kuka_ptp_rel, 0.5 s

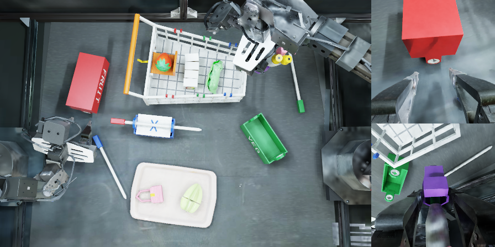R joints -39 15 -8 -1 99 -5, 233 -186 184, -16 -25 -96, 84 -55 0, 33. L joints -18 1 68 70 57 -155, 114 274 38, 78 -17 -60, -22 -98 -1, 43. Camera 0 1 862, 14 -1 -99, 0 -100 1

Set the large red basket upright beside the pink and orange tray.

R: PTP_REL {A1 2.74, A2 -1.32, A3 2.38, A4 -4.50, A5 -2.65, A6 -16.48}
R: GRIP(18.5)
L: GRIP(42.2)
